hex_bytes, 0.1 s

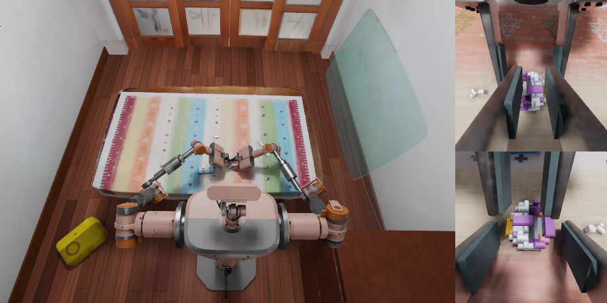R 52 1409 667, -73 69 -4, -5 0 100, 50. L 33 1376 665, 68 74 -2, 0 -4 -100, 17. Camera 1425, 1 88 47, 100 -2 0

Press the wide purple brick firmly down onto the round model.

8008008008008008006177E08018198267F77ECC88
